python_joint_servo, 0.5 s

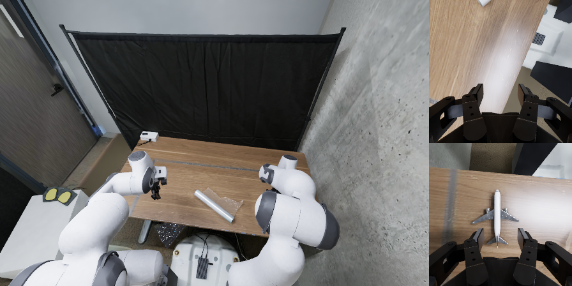R joints -3 8 -16 -132 -3 123 115, 421 -411 140, -29 2 -96, -4 100 3, 50. L joints 8 -30 -3 -157 -7 128 36, 361 271 239, 2 -7 -100, -95 -31 0, 50. Camera -90 -57 1151, 69 4 -72, 9 -100 3
right.servo_j([-0.058, 0.139, -0.278, -2.300, -0.049, 2.152, 2.009])
right.gripper.move(0.050)
left.servo_j([0.139, -0.520, -0.059, -2.740, -0.120, 2.230, 0.637])
left.gripper.move(0.050)

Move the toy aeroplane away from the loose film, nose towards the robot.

right.servo_j([-0.047, 0.148, -0.284, -2.288, -0.088, 2.136, 2.043])
